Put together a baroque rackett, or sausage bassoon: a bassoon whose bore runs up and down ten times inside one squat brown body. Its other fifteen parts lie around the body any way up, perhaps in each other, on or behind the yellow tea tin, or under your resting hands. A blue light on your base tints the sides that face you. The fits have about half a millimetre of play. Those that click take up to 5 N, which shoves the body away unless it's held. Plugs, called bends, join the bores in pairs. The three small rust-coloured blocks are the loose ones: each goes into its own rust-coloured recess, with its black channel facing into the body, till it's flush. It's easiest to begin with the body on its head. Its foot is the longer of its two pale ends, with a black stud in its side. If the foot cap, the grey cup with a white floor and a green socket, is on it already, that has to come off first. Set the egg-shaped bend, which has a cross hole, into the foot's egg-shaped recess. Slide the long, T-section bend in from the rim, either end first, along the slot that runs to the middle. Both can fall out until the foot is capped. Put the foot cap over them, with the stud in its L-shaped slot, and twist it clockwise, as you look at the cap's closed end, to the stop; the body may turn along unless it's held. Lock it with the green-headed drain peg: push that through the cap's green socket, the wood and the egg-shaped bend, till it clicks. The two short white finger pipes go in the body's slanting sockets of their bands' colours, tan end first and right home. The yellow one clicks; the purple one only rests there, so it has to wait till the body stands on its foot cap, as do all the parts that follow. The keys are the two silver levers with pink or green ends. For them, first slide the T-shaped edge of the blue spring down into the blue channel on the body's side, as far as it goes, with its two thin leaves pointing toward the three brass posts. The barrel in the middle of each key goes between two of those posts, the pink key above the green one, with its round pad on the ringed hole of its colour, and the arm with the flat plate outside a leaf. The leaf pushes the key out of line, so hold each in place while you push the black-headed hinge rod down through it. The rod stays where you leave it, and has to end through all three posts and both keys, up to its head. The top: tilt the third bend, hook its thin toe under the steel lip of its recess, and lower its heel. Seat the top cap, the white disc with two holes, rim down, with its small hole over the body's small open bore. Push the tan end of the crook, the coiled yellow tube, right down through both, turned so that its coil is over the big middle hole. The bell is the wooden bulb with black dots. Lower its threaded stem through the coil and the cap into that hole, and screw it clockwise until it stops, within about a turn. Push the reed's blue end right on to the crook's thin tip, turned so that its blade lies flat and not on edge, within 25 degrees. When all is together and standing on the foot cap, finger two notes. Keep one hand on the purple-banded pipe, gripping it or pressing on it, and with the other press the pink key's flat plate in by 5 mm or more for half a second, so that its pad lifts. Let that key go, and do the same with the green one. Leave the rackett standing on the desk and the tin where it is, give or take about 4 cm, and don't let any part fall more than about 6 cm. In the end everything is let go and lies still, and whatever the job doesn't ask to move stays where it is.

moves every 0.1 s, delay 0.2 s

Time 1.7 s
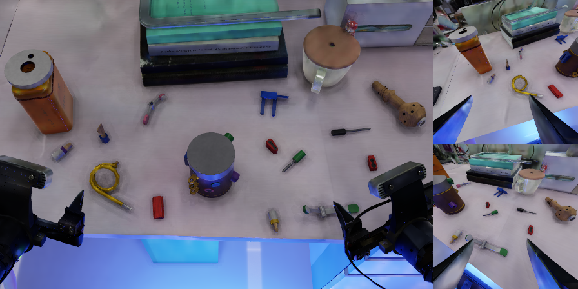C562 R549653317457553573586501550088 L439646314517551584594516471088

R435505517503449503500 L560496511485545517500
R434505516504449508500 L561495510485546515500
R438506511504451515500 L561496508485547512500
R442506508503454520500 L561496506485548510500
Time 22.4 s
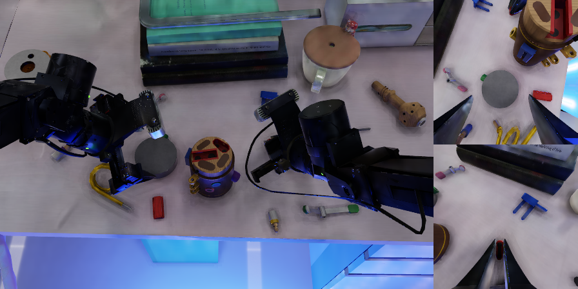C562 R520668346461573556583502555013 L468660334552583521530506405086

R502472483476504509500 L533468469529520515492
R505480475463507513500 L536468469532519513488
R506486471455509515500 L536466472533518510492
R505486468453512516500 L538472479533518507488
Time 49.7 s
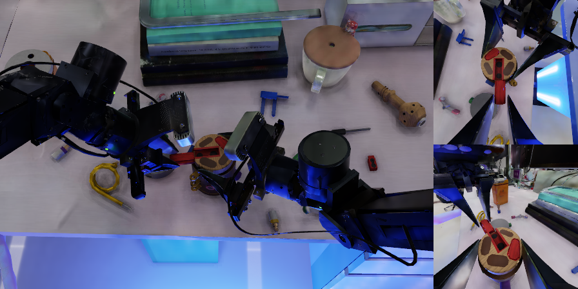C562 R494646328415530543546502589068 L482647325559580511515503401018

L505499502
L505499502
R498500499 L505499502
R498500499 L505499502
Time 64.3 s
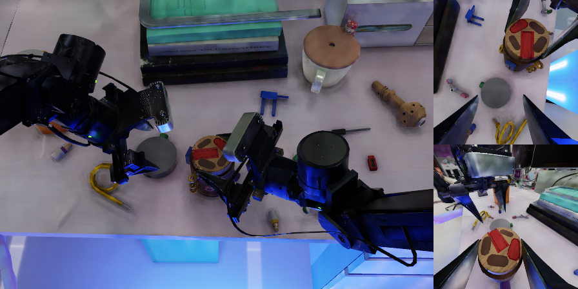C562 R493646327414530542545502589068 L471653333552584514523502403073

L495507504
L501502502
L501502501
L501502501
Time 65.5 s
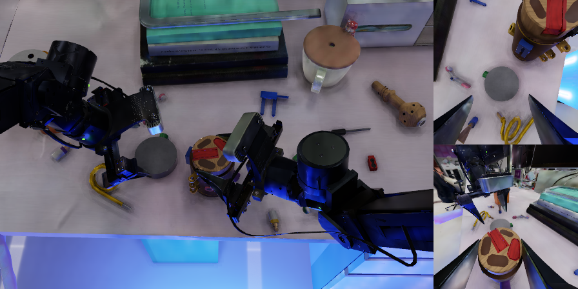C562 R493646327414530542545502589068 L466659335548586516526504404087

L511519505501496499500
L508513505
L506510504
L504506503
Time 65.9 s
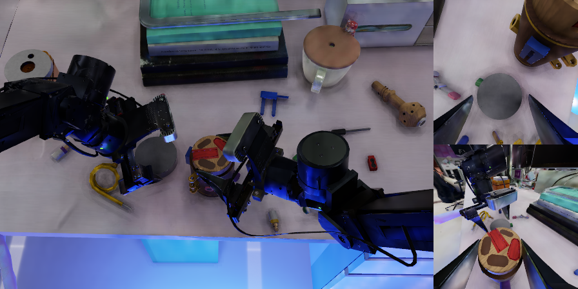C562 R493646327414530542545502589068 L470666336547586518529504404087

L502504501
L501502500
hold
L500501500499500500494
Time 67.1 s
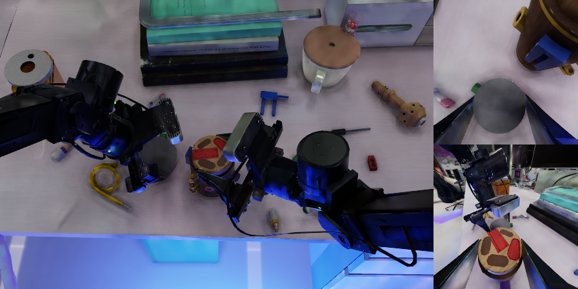C562 R493646327414530542545502589068 L472669336547586518530504405074

L500500500500500500504
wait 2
R500500500500500500514 L499488500
R500500500500500500514 L499477500
R502500499500500500511 L497460499
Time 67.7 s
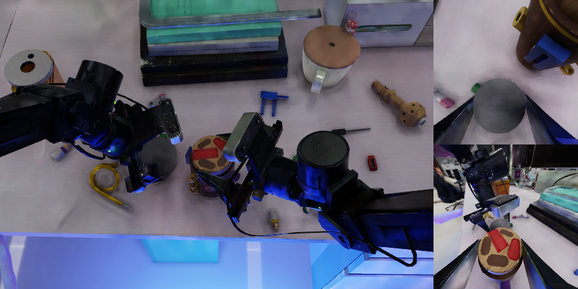C562 R493646327414530542545502589068 L472669336547587518530503405074

R505508497497500498500 L495450498
R513507493497500498500 L492441494
R520505490497501497500 L491437492
R525504487497501497500 L503451489
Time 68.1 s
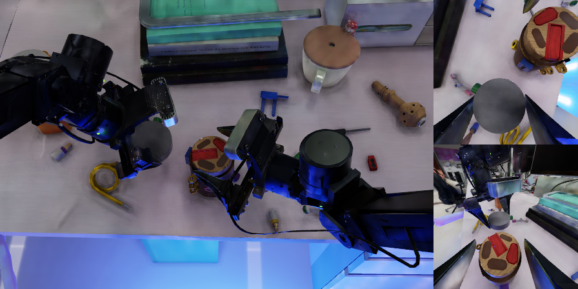C562 R494643327414526543544500590080 L471653336547586519530504405074

R527505485497500497500 L517465487498502500500
R531504475495505496493 L539490483497503500500
R534501466494510494493 L552505484498503500500
R538498456492517492483 L561516485499503500500
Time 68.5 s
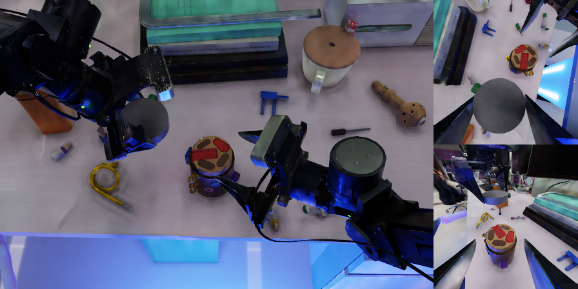C562 R502639322414526544546500589079 L474635333547586518529504404074

R542500450490523491487 L562518488500502499500
R529510468490517492493 L539516495
R517522491491509492500 L515513502
R508523500493504494500 L501506507
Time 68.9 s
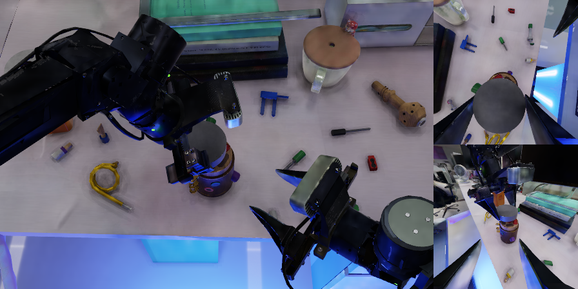C562 R514631306423528558560500580062 L495641326547587513522502403074

R504515500496502496500 L501503504
R504512501497502497500 L502501502
R503511500497502497500 L502501502
R503509500497501497500 L502500502
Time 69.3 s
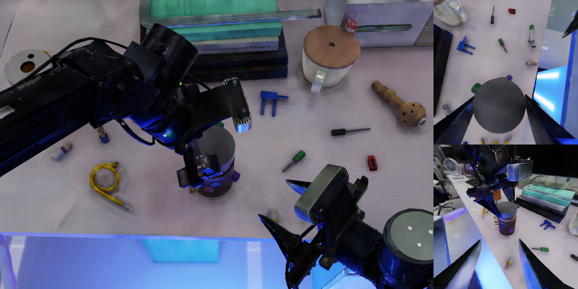C562 R516634305427534560564502577062 L496643327547587514524503403074

R502506500 L502500502
R501503500 L501500502
hold
hold
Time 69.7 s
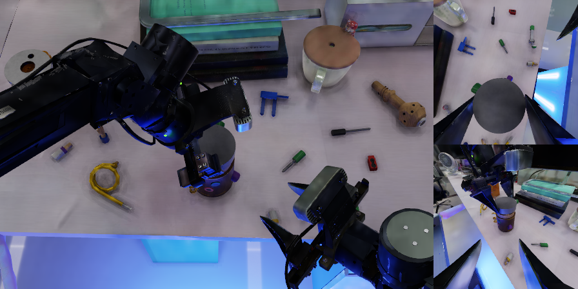C562 R517637305429538560565502576062 L497643327548587515524503403074

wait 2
L501501500
L501503499500499500500
L500503499500498500500
L500503499501497501500
hold
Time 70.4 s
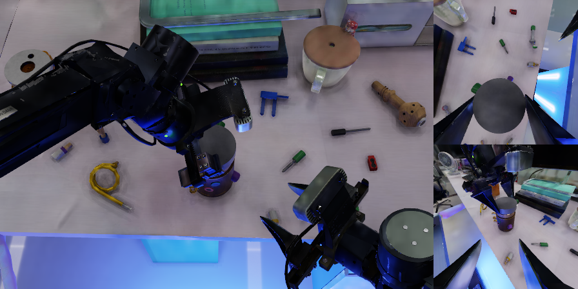C562 R517637305429538560565502576062 L497644327548587515525503403074

L500498501
L500497500
L500497500
L500498500
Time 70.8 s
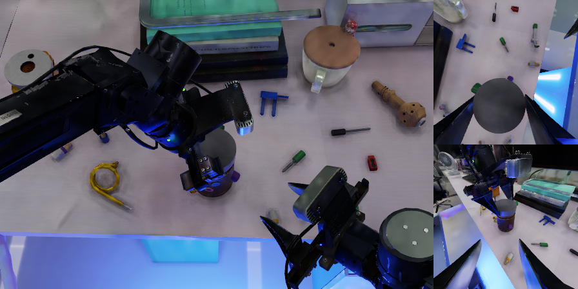C562 R517637305429538560565502576062 L497645327547587516527503404074

hold
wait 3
L500502500
L500503500
L500503500
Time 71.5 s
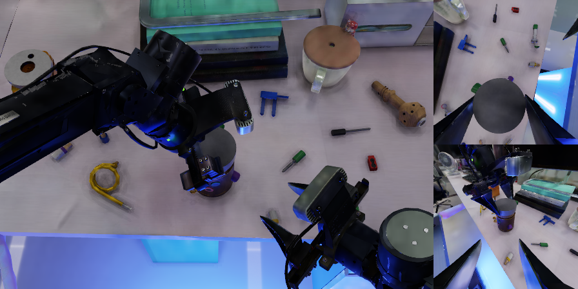C562 R517637305429538560565502576062 L497645327547587517527504404074

L500502501
L500503501
L500502500
L500502501
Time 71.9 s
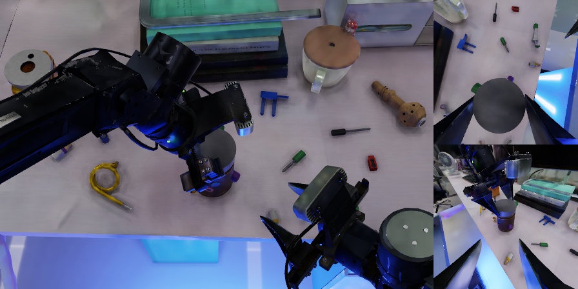C562 R517637305429538560565502576062 L497645327547587517527504404074

L500502500
L500502500
L500502501
hold
hold
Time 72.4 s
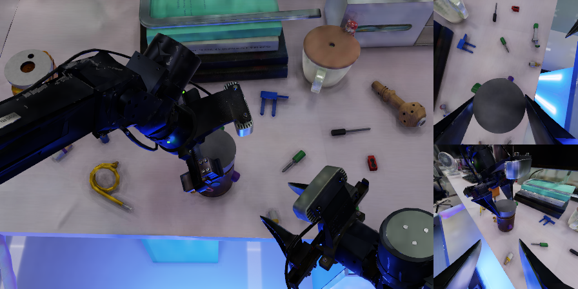C562 R517637305429538560565502576062 L497645327547587517527504404074

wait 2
L500502500
L500503500
L500505500
L500506500
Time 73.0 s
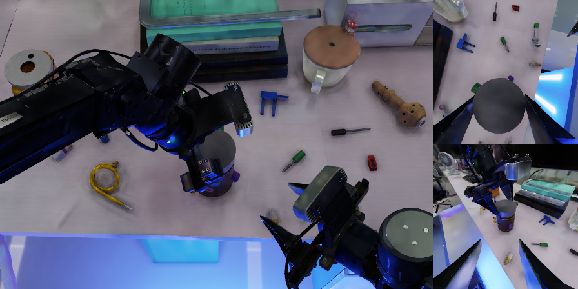C562 R517637305429538560565502576062 L497646327547587517527504404074

L500506500
L500506500
L500505500
L500503500
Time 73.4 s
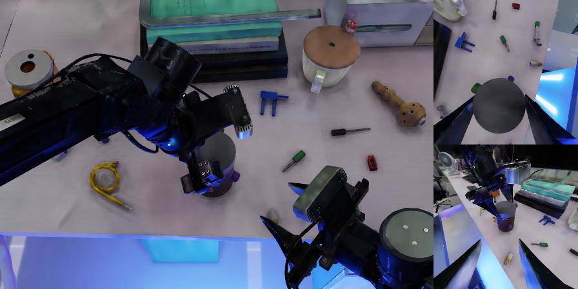C562 R517637305429538560565502576062 L497648327547587517527504404074

hold
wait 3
R495511512499485491505
R491521525498469482505
R487526529498456487511
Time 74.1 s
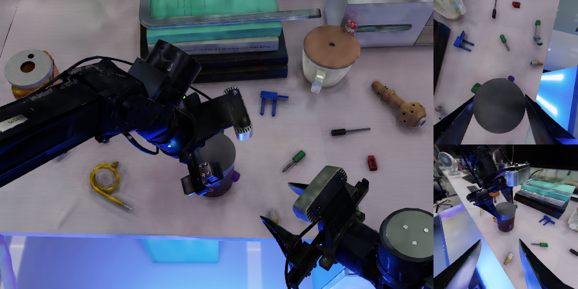C562 R517638306429539558564501577062 L497648327547587517527504404074

R484527527498450496508
R486527526501459507512
R488526525504471515508
R483523517502481514511
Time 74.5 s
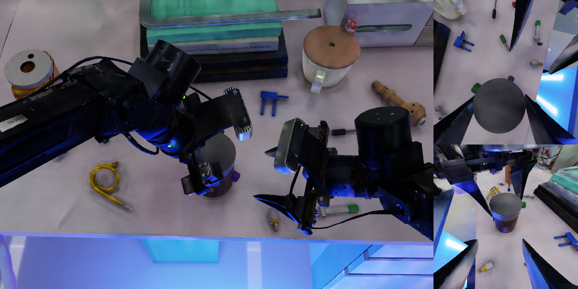C562 R513649319416552518522501598075 L497648327547587517527504404074

R478519513501485511508
R476511504500490507505
R477507497500495504500
R485500495500498503500
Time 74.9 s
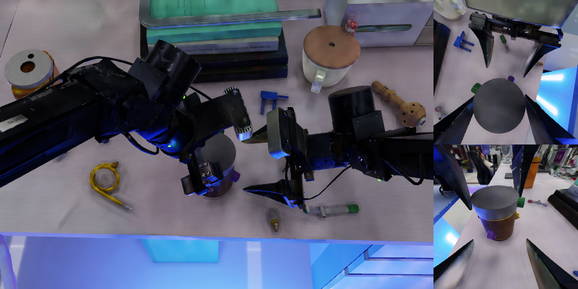C562 R507658326408540499499502600087 L497648327547587517527504404074

R494499498
hold
R501502498
R501501497
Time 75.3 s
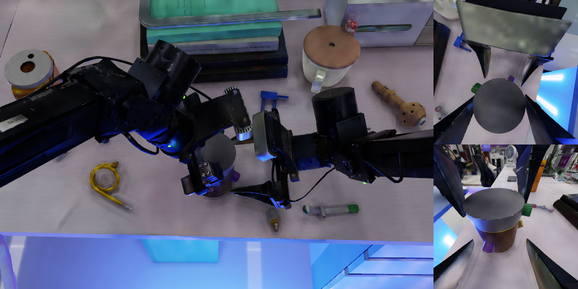C562 R502659326407537496496500600087 L497648327547587517527504404074

R501501497
R500500498
hold
hold
R489503498
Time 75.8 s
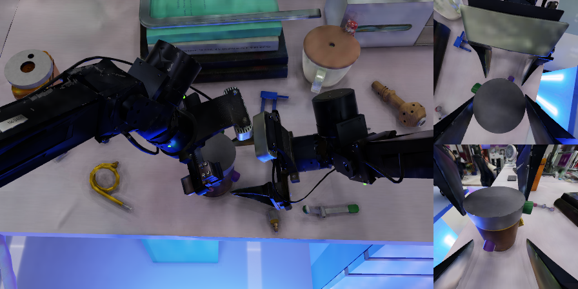C562 R502659326407537496497502600087 L497648327547587517527504404074

R478507497500498500500
R475509498
R479507501
R488504503
R493502503
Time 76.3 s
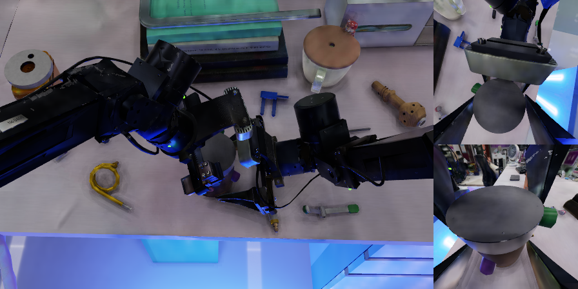C562 R495662324407537493494502600087 L497648327547587517527504404074

R497501502500501500460
R498500502500501500460
R499500501501501500460
R499500501500500500460
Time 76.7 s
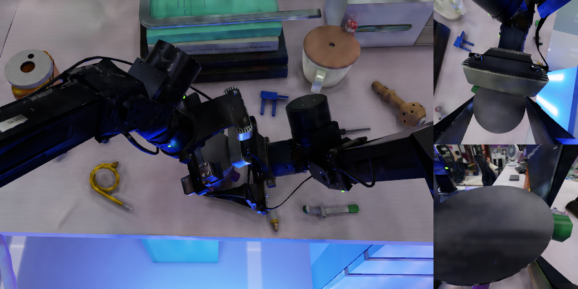C562 R493662325407537494495502600073 L497648327547587517527504404074

R499500501500500500460
R499500500500500500460
hold
hold
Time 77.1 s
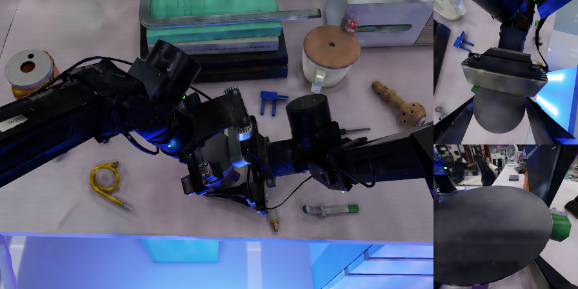C562 R493662325407537495495502600072 L497648327547587517527504404074

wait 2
L500500500500507500500
L500500500500515500500
L500500498500520500500
L500500498500522500500
L500500498501522501500
L500500498501522500500
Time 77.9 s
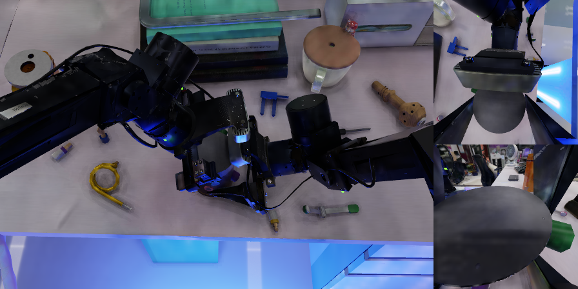C562 R493662325407537495495502600072 L497648327549587508511503401074

L500500498501522500500
L500500498500522500500
L500500498500515500500
L500500498500507499500
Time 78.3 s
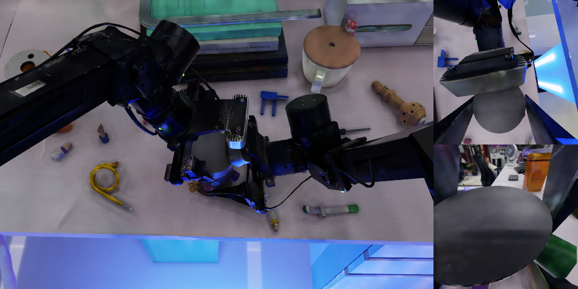C562 R493662325407537495496502600072 L497648328549587495485503401074

L500500499501503499500
L500500499501503499500
L500500499501503499500
L500500499501503499500
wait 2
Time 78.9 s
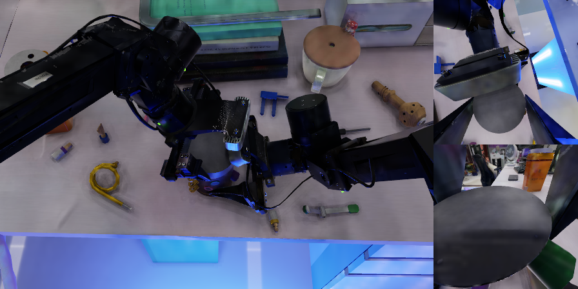C562 R493662325407537495496503600072 L497648328549587491478503402074

hold
hold
hold
L500500500500499501500
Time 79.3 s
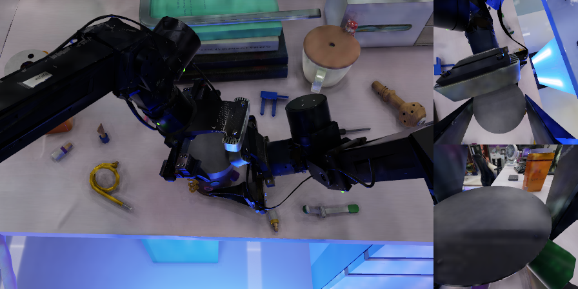C562 R493662325407537495496502600072 L497649327549587491477503403074

L500500501
L500500501499498501514
L500500501499498501514
L500499500498497500509
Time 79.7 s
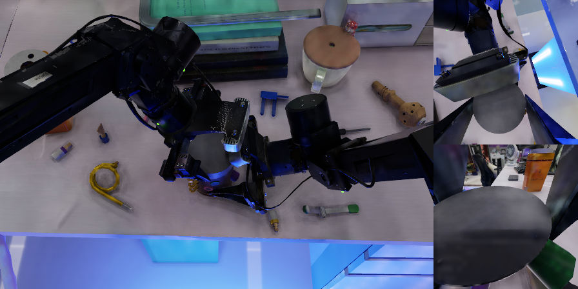C562 R493662325407537495495502600072 L497649327549587491475504403076

L501498500498496500500
L501498500498497500500
hold
L498496500
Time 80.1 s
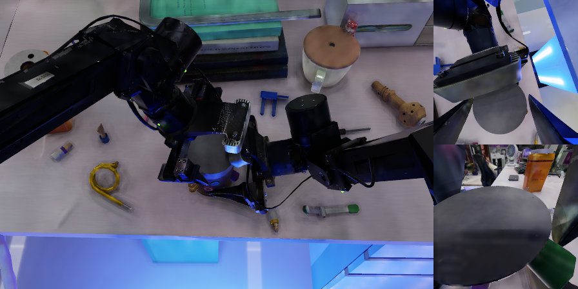C562 R493662325407537495495501600072 L497649328548587492476504403087

L496493500
L495490500
L494489500
L494487500
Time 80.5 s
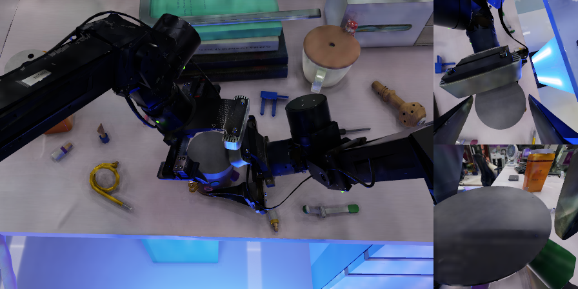C562 R493662325407537495495501600072 L496648328547588491477503403087

L495486501
L497490500
L499494499
L500496499
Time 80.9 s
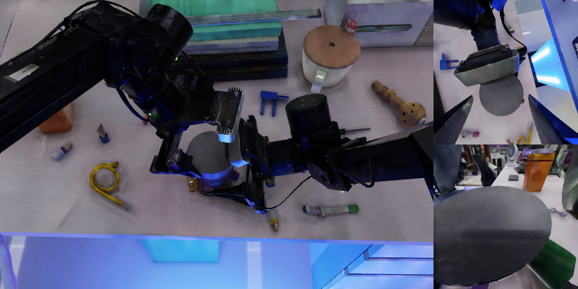C562 R493662325407537495495502600072 L494644329547588491478502402087

L501496499
L501496499
L501496499
L501497499
hold
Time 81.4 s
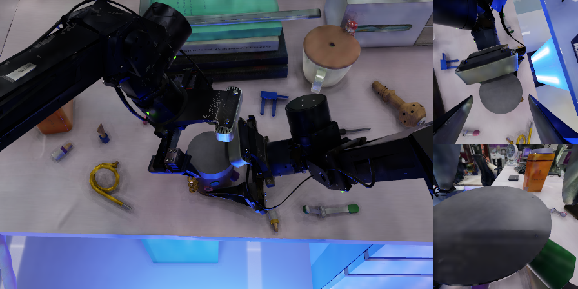C562 R493662325407537495495502600072 L494644328547588491478502403087

hold
hold
R500500500500500500517 L490496494505490497500
R500500500500500500517 L480493488510480494500
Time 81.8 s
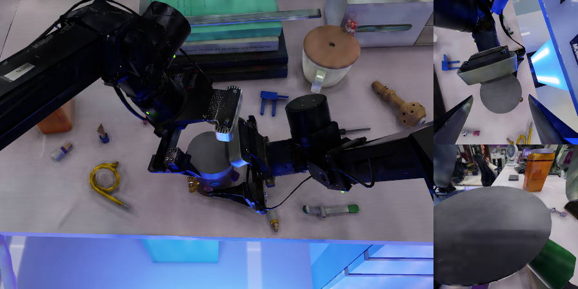C562 R493662325407537495495502600072 L494643328548587491477503403087

R500500501500500500514 L478491490515470488494
R502502504 L482495496518464484494
R511499504 L483498497516463479487
R519496505 L483495497515464474490
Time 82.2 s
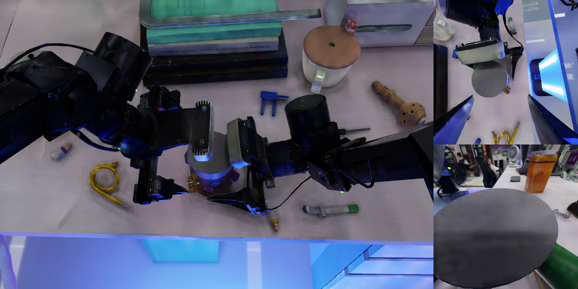C562 R493662324407536493493503600087 L486641320556582514503515401083

R524492503 L483493497513466469489
R526489502 L484490498512468466494
R534486502 L475489489505478466490
R541484504 L466487480499489466493
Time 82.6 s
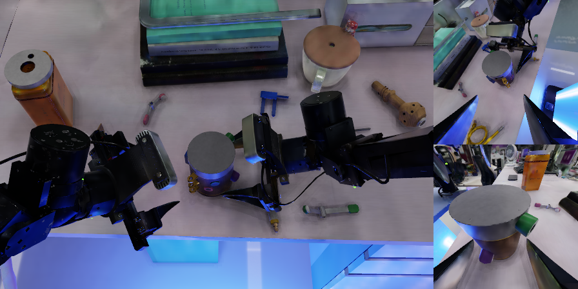C562 R500661325407537495496503600087 L478643314564557551548522415069

R544485507495501497492 L479491486498497478500
R545487508490503494492 L497496494498500491500
R531493503476509488489 L501497502
R517498499465515483493 L499499503
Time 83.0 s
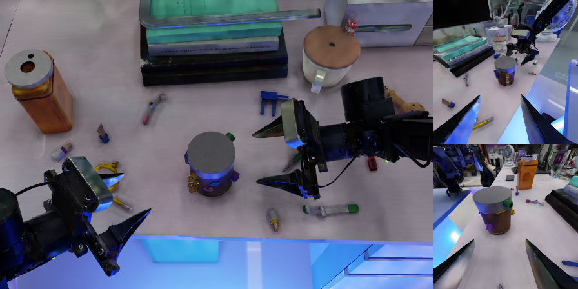C562 R515655329408539496498507600082 L470641307571534561564503424061

R509502500460520479490 L499499503
R510502502459524478493 L499499503
R511503502460527477491 L499499504
R511503502462529477494 L499499503
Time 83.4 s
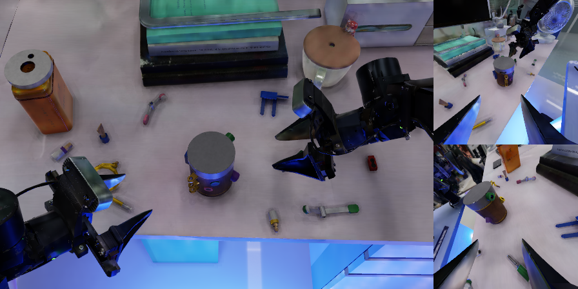C562 R521655332416554493521544587070 L470641307572534561564502423061

R511503502464531477490 L499499502
R512503503466533476493
R512503503468535476490
R513505503470537475493
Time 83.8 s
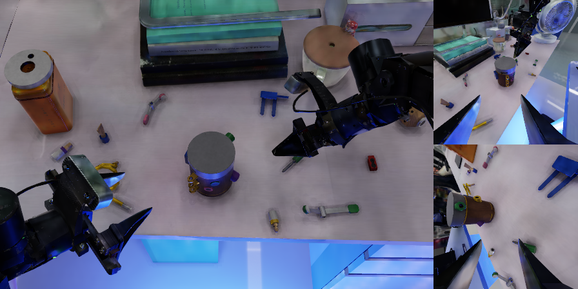C562 R524657335432572491561564547058 L470640308571534562565502424061

R514506502473539475489
R514505503475540474492
R515504503479542473490
R515504503482543473493
